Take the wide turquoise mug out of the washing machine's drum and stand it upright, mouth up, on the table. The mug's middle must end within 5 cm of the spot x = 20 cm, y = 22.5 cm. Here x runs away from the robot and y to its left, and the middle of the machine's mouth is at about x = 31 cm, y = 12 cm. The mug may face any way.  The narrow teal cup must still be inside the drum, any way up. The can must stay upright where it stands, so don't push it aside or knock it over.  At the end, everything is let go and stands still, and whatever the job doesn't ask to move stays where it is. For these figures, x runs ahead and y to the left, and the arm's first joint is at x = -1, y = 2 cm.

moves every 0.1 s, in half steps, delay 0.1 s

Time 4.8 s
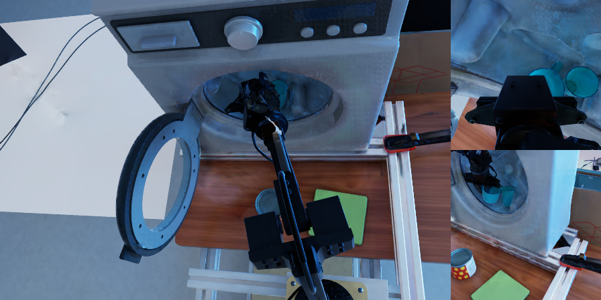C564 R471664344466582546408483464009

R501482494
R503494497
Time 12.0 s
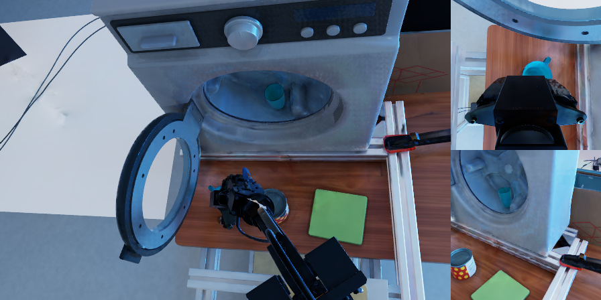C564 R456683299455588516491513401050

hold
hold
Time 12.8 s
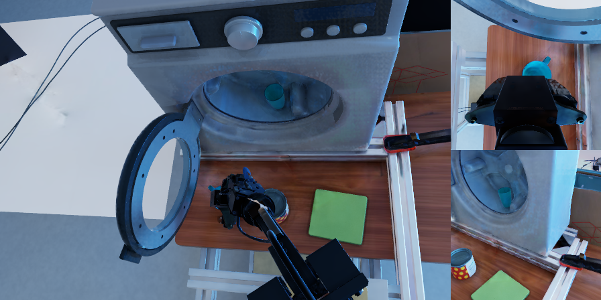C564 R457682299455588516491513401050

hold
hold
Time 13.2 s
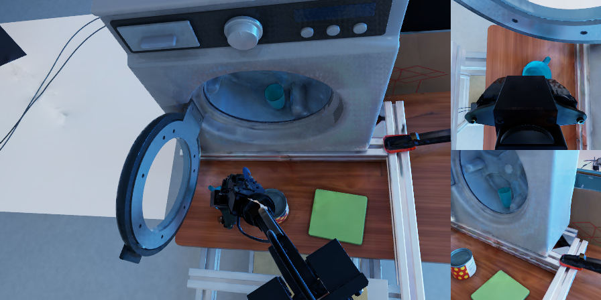C564 R457682299455588516491513401050

hold
hold
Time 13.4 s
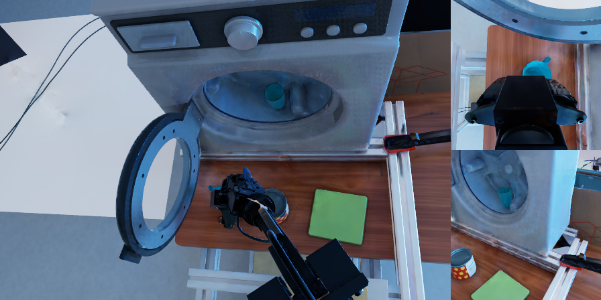C564 R457682299455588516491513401050

done
